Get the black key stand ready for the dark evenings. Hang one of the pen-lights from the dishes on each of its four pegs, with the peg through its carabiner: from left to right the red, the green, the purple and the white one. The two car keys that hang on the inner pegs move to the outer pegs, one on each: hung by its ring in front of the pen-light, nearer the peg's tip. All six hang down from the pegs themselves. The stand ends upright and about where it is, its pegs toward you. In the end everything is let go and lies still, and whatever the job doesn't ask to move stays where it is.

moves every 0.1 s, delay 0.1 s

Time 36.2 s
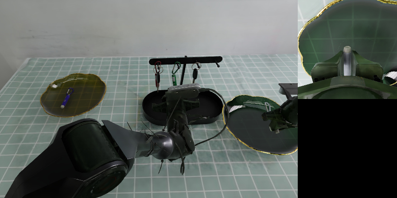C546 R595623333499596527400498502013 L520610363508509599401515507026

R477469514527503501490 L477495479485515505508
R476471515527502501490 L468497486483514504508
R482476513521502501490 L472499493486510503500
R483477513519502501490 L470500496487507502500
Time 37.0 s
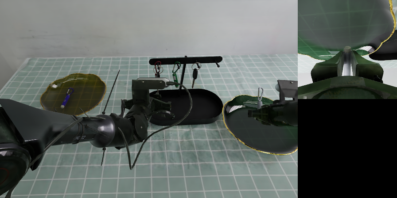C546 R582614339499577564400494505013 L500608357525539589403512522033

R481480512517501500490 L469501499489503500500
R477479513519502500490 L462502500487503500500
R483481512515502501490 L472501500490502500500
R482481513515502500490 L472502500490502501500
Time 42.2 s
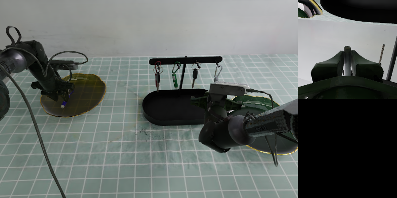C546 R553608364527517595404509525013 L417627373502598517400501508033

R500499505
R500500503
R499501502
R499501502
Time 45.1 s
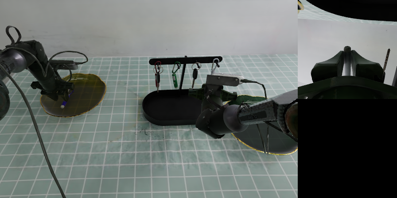C546 R553609374527517595404510525013 L417626373502598518400501508033

R500502502
hold
hold
hold
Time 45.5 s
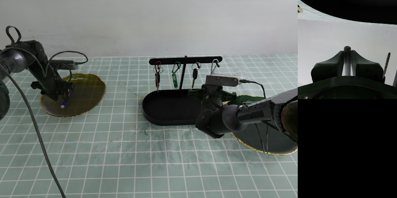C546 R553610374527518595404510525013 L417626373502598518400501508033

hold
R500498500501500501514
R500499500501500501514
R500499500501500500511
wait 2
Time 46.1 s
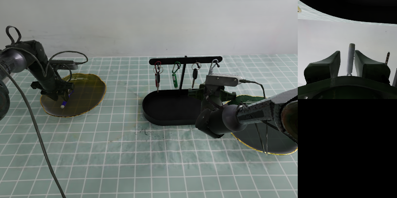C546 R553610374526517595404510525025 L417626373502598518400501508033

hold
R498499491499499499500
R495500481497497498500
R489498475499491498500
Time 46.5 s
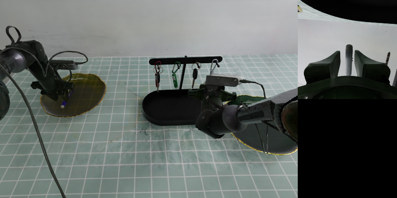C546 R554610373526518595404511524025 L417626373502598518400501508033

R483494473501485499500
R478490479505481501500
R475487485506479503500
R474485492507478505500
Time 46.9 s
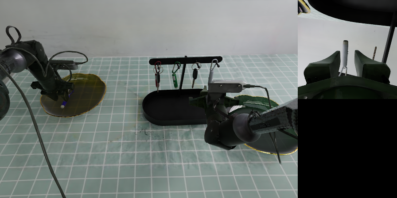C546 R547608366508516598401511506025 L417626373502598518400501508033

R477485496507479507500
R480486504507481508500
R481487509507482509500
R486491507505487506500
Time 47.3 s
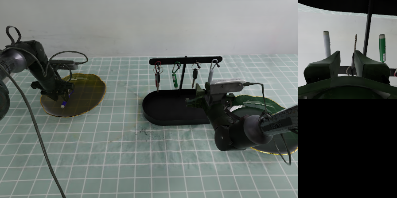C546 R540604367485508599401502485025 L417626373502598518400501508033

R491495511503493504500
R495497513502497501500
R498498514
R499500510
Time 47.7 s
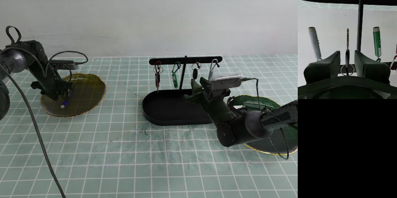C546 R537602371478503598402500478025 L417626373502598518400501508033

R499502508
R499503508
R499504509
R500504510
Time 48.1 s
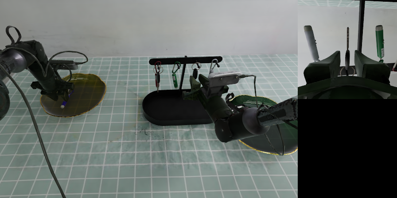C546 R537602373478503598402499478025 L417626373502598518400501508033

R499503510
R500503507
R500503504
R501503502
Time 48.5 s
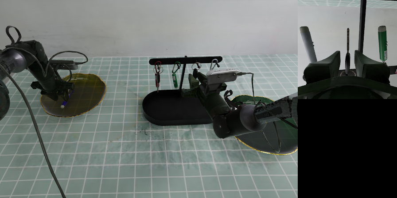C546 R536602376478503598402499478025 L417626373502598518400501508033

R501503501
R501503501
R501503501
R501502500
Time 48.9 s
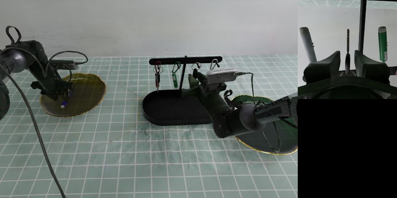C546 R536602376478504598402499478025 L417626373502598518400501508033

hold
hold
hold
hold
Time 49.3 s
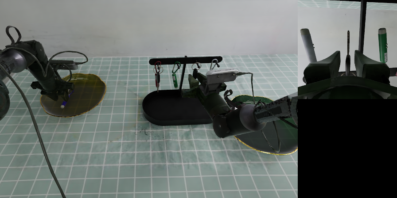C546 R536603376478504597402499478025 L417626373502598518400501508033

R501500500500500500480
R501500500500500501480
R500500500500500501492
hold
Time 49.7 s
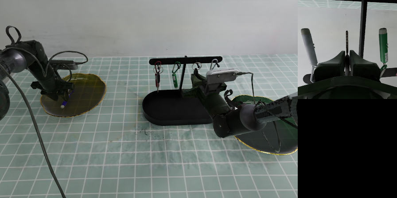C546 R537603376478504598402500478007 L417626373502598518400501508033

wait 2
R499496498
R499492497
R499493489
R499493482
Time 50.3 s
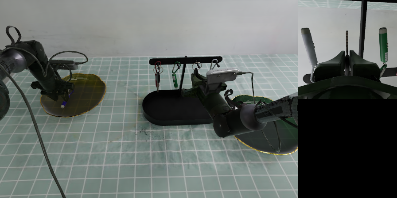C546 R537602375478505597402499478007 L417626373502598518400501508033

R500495475
R500494472
R512494475
R523496479
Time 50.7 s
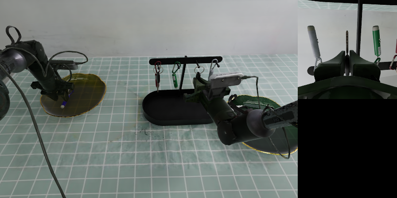C546 R538602367478506597402500478007 L417626373502598518400501508033

R520495487
R520493494
R519493498
R519494500
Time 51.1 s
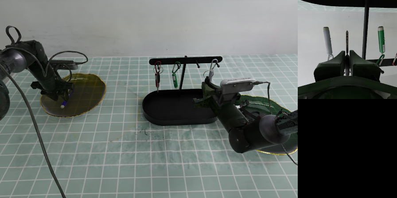C546 R545602365479506598402499479007 L417626373502598518400501508033

R517495500
R509494499
R506494501
R505495502
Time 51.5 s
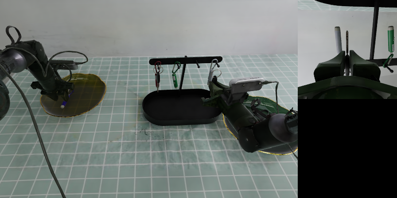C546 R550603365479506598402498479007 L417626373502598518400501508033

R506495504
R506495505
R506495506
R506496507
